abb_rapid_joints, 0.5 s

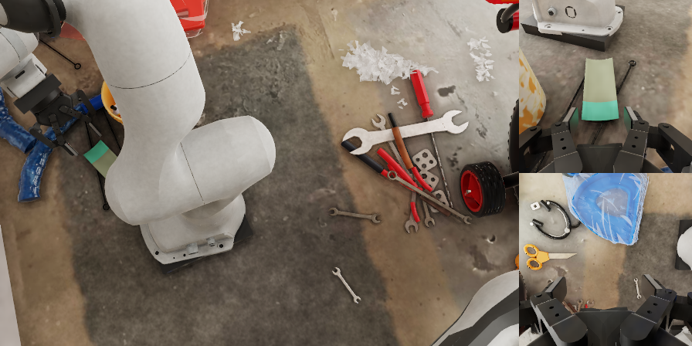R joints -1 -41 1 -154 0 112 45, 326 -211 320, -1 -2 -100, -100 0 1, 85. L joints 88 31 32 -131 -6 109 153, -195 456 46, 26 -70 -66, -94 -35 1, 54. Camera 16 -5 1072, 10 23 -97, 92 -40 0
T_ROB_R: MoveAbsJ [-1.0,-40.9,0.8,-153.5,-0.2,111.8,44.8], vmax, fine, tool0;
T_ROB_R: g_MoveTo 84.9;
T_ROB_L: MoveAbsJ [87.9,31.1,32.4,-131.0,-6.3,109.4,152.6], vmax, fine, tool0;
T_ROB_L: g_MoveTo 54.1;

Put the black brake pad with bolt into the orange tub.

T_ROB_L: MoveAbsJ [82.1,14.9,39.3,-133.9,-0.2,104.7,117.7], vmax, fine, tool0;
T_ROB_L: g_MoveTo 54.3;
